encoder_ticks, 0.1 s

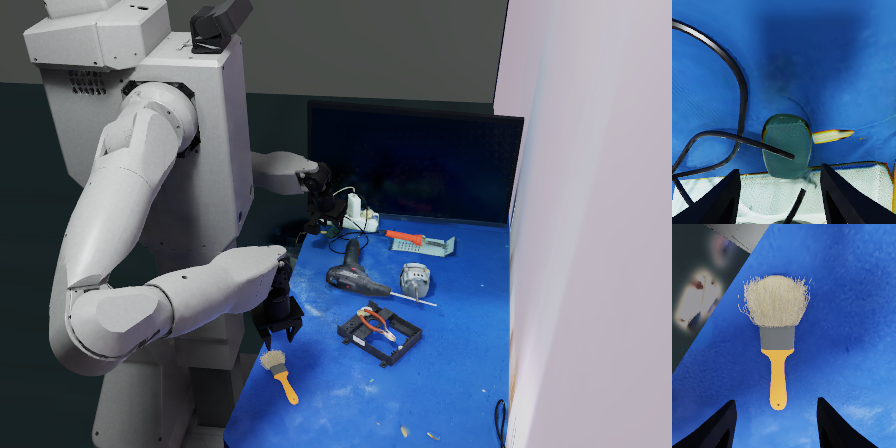R joints -26 -80 67 137 28 -29 68, 258 -267 107, 0 0 -100, 85 52 0, 49. L joints -26 24 -6 -126 -91 -5 92, 315 304 36, 17 28 -94, -92 38 -5, 48. Camera 495 -1290 1137, -9 82 -56, 99 11 0
1756,1138,2816,3609,2367,1723,2821,49,1756,2316,1981,611,1018,1990,3090,48

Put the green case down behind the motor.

1756,1138,2816,3609,2367,1723,2821,50,1754,2317,1981,613,1016,1992,3086,50
